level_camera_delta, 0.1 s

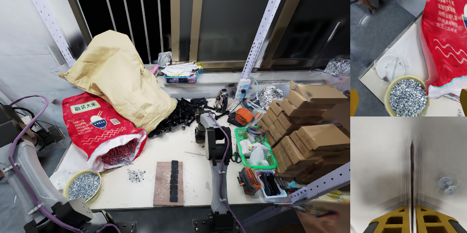R 152 811 553, 0 100 0, -9 0 -100, 2. L -502 472 312, -42 79 45, 72 0 69, 93. Camera 827, -1 72 69, 100 1 0

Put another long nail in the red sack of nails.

R484435491505492505498 L500500500
